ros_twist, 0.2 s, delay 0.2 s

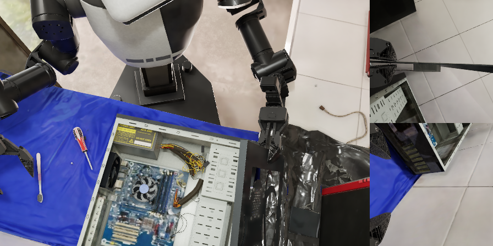R 379 -456 236, 76 29 -58, 35 -94 0, 92. L 432 272 278, 90 -42 12, -34 -83 -44, 5. Camera 579 4 1202, -31 5 -95, 18 98 0

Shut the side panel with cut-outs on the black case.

right_twist: {linear: {x: 0.000, y: 0.000, z: 0.000}, angular: {x: 0.00, y: 0.00, z: 0.00}}
right_gripper: {position: 0.092}
left_twist: {linear: {x: 0.001, y: 0.000, z: 0.002}, angular: {x: 0.00, y: 0.00, z: 0.00}}
left_gripper: {position: 0.000}
